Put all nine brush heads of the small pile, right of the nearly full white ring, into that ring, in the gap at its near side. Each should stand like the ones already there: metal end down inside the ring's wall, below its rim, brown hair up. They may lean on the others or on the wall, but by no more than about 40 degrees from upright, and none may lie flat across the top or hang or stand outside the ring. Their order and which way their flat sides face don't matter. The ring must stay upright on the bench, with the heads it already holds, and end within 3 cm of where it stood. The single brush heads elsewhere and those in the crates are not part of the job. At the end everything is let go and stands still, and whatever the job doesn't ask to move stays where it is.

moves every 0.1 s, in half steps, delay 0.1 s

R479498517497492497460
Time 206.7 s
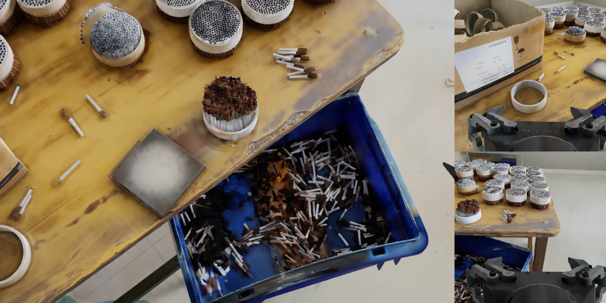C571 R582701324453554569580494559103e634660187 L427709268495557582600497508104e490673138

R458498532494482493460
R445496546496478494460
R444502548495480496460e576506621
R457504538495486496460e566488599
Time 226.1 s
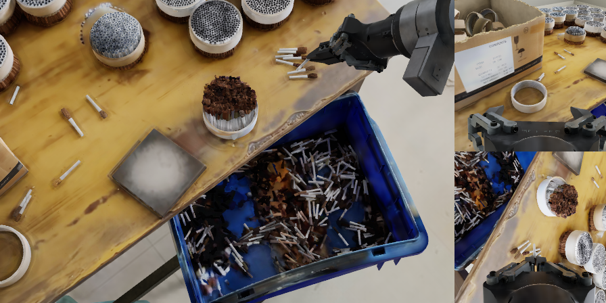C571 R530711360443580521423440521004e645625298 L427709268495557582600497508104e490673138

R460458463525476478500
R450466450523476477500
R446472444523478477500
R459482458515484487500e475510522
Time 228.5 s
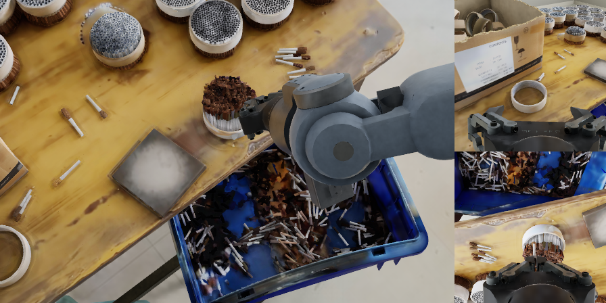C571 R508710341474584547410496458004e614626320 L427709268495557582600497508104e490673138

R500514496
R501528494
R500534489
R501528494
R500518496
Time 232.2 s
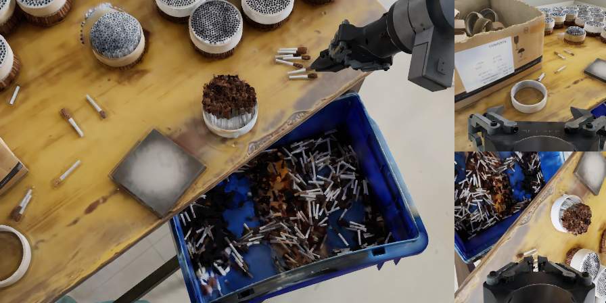C571 R534713357448585509417447515007e644627299 L427709268495557582600497508104e490673138

R509510510473540506500
R499504502454576510500
R502502501448586510510
R503502497446584509510
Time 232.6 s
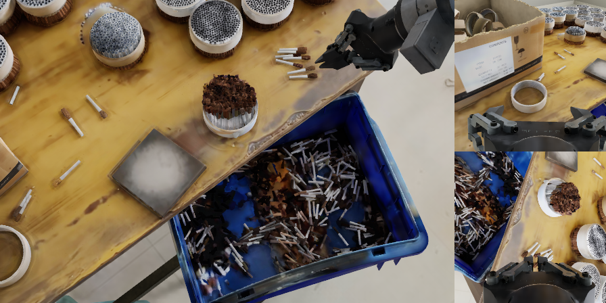C571 R534714359446584510433450555008e644628298 L427709268495557582600497508104e490673138

R501502498448584510507e502530490
R503504499448586510500e503536488
R502514496460552511500
R502518501478516510500
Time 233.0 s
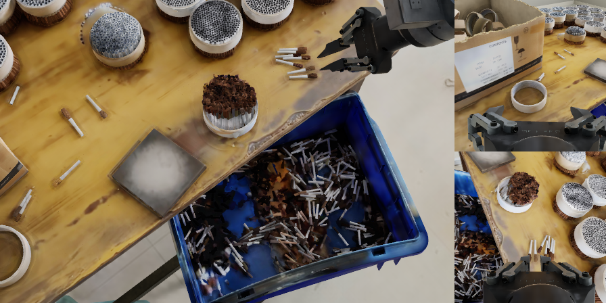C571 R535715358445583509485479597016e644633297 L427709268495557582600497508104e490673138

R508522508485508509500
R507518510489506506500
R506516507491504505500
R503512503487508510500
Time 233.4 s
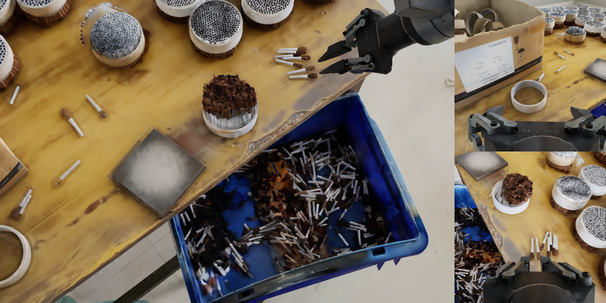C571 R536718359441581505489486598016e644635297 L427709268495557582600497508104e490673138

R502514501482510512500
R504516502480510511500
R503512503488506508500
R505508504495504502500
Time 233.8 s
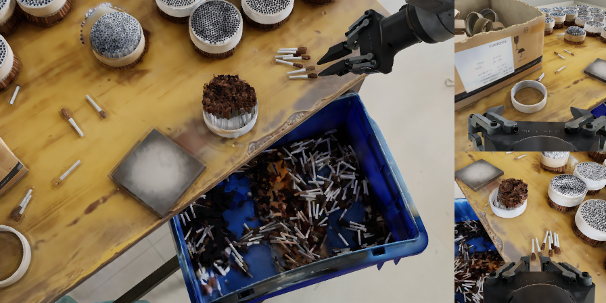C571 R536720359435576499495497600016e643637297 L427709268495557582600497508104e490673138

hold
hold
hold
hold
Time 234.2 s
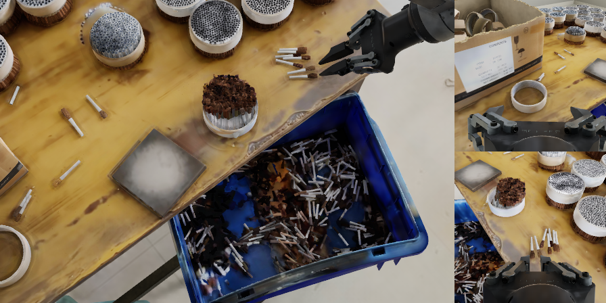C571 R536720360435576499497498600016e642638298 L427709268495557582600497508104e490673138

R478504516500502500519
R457506533500504500519
R447508540502506501514
R458510541502508501500
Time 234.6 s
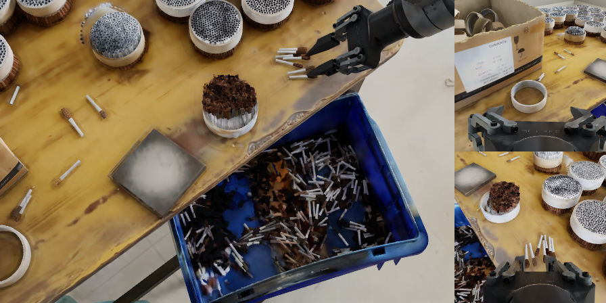C571 R529722364435576500499499600034e638640300 L427709268495557582600497508104e490673138

R477514523
R491514511
R500512504
R500512500
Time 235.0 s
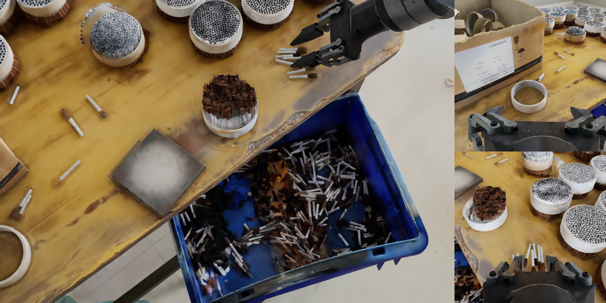C571 R526724367434575502501498600035e635642303 L427709268495557582600497508104e490673138

R500508500
R503508499
R503508499501500498495
R503508499501500498495
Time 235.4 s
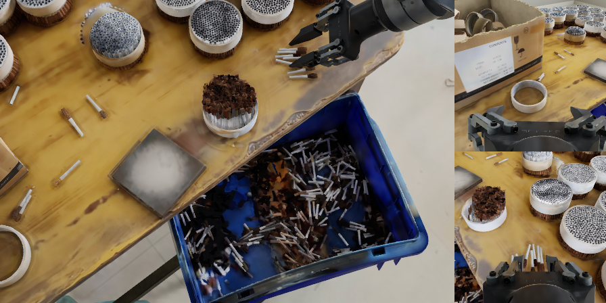C571 R525724368434575502501498600034e634642303 L427709268495557582600497508104e490673138

R503508499498500499494
R503508497498500499494
R504508500501500498494
R504508500501500498494
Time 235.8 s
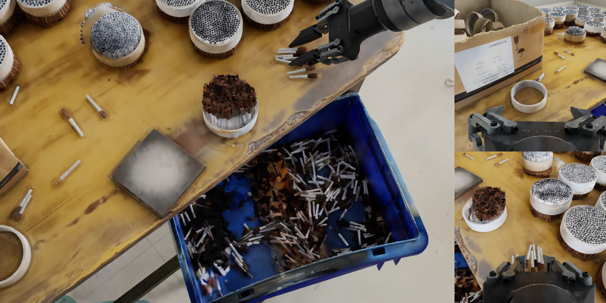C571 R525724367434575502501499600027e634643303 L427709268495557582600497508104e490673138

R504508500501500498494
R505508498501500498494
R505508498501500498494
R505508498499500497494
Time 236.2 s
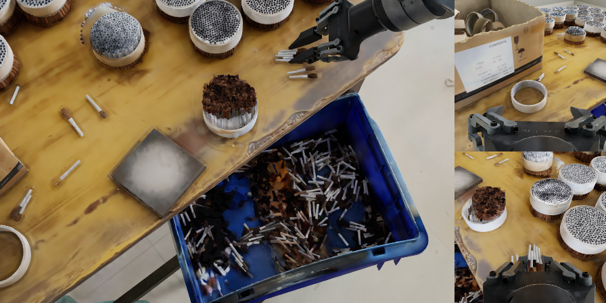C571 R525724368434575502501498600022e634643303 L427709268495557582600497508104e490673138

R505508498499500497495
R505508498499500497495
R505498498503498499507
R504488500505496498500
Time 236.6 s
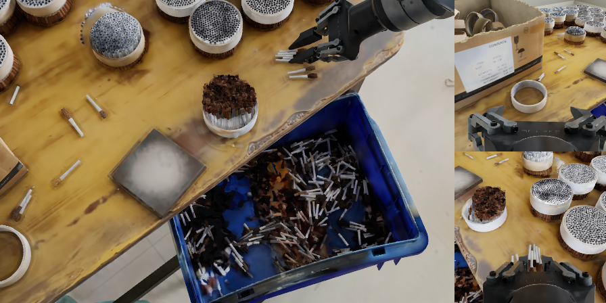C571 R525724367434575502501498600021e634642303 L427709268495557582600497508104e490673138

R504456500514482498500
R498428499522472499500
R499448502517482501500e511488496
R499482497505494502500e505504493
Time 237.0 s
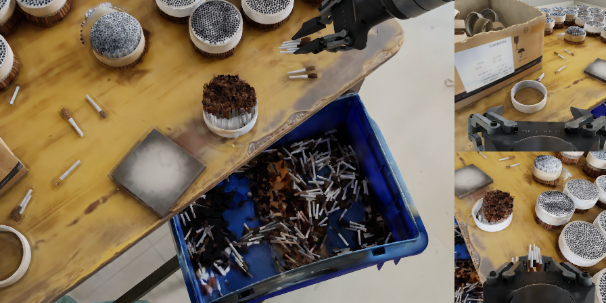C571 R526714368435576502488487598021e636639303 L427709268495557582600497508104e490673138

R501502494
hold
hold
hold
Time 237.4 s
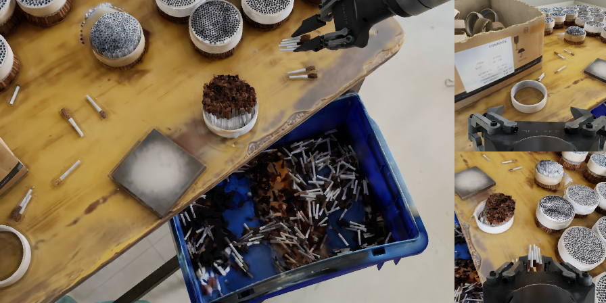C571 R526714367434575502487487598021e636639303 L427709268495557582600497508104e490673138

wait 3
R498500499529466498500
R500500500558432497500
R499498497566418499500
R500500500566420499500
R500500504568422499500e498510499
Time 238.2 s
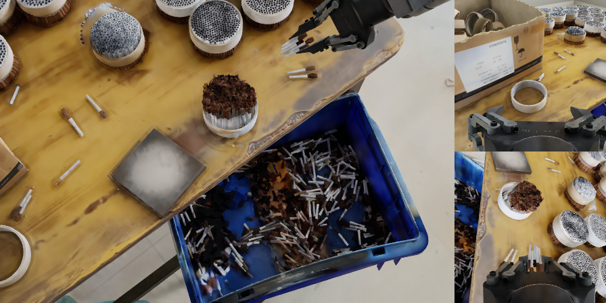C571 R526714367435576500445452569021e636638303 L427709268495557582600497508104e490673138

R499500502566420499500e497514497
R491480490549448489500
R486460483533480480500
R468446464531488479500
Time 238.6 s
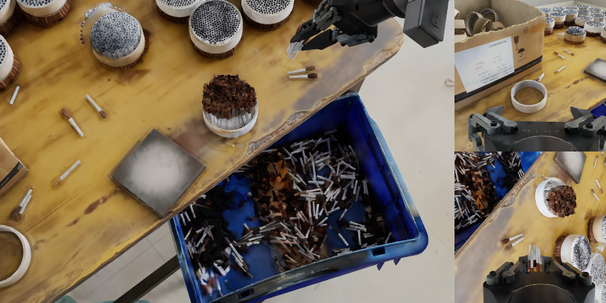C571 R526712366442581505420442514021e636638303 L427709268495557582600497508104e490673138

R457452448529486478500
R467474457516490488500
R465480456516490489500
R466486452521492483500
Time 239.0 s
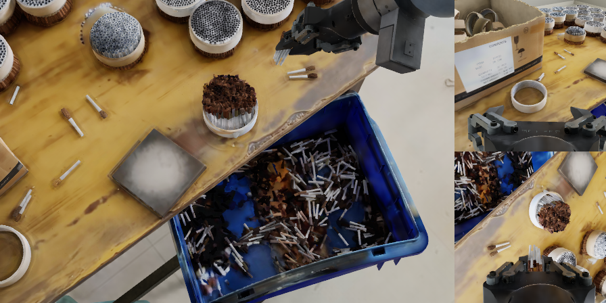C571 R521706359452586516413451501021e635635305 L427709268495557582600497508104e490673138

R455480443519490487500
R454486440519490487500
R458492442523490482500
R452492440517488486500
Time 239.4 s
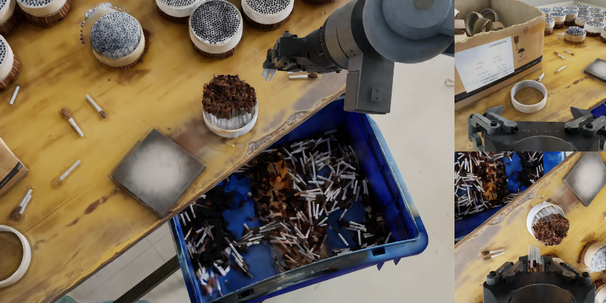C571 R515704350461588526408462491021e631636308 L427709268495557582600497508104e490673138

R461500450517490486500e451520527
R470506465520492485500e447518525
R467510457516490488500
R480504476510494491500
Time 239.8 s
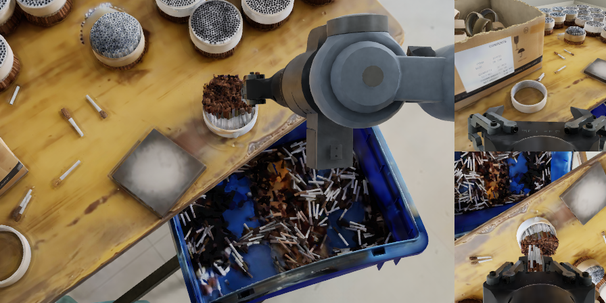C571 R508704342469588535405474481021e622639313 L427709268495557582600497508104e490673138

R483506484510494491500
R486510492514496489500e462484522
R485514485514494489500e458480525
R490508493513494490500
